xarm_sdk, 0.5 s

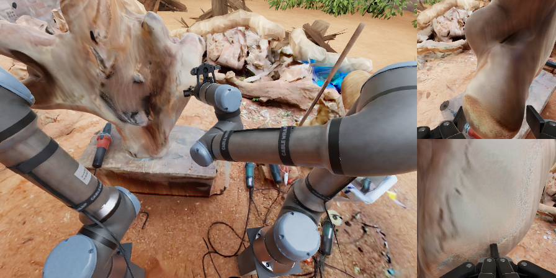R 583 -32 454, 85 31 -43, 34 -94 0, 0. L 528 594 462, 49 -72 -50, -83 -56 0, 79. Camera -100 6 891, 66 -13 -74, -12 -99 6
right.set_servo_cartesian([583.1, -32.4, 453.8, -180.0, -64.8, 20.0])
right.set_gripper_position(0)
left.set_servo_cartesian([527.9, 594.0, 461.9, -180.0, -59.9, -55.8])
left.set_gripper_position(770)

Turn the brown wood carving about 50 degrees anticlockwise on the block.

right.set_servo_cartesian([579.7, -31.9, 452.5, -180.1, -64.8, 21.3])
left.set_servo_cartesian([520.6, 593.7, 458.9, -180.0, -59.9, -56.2])
left.set_gripper_position(763)
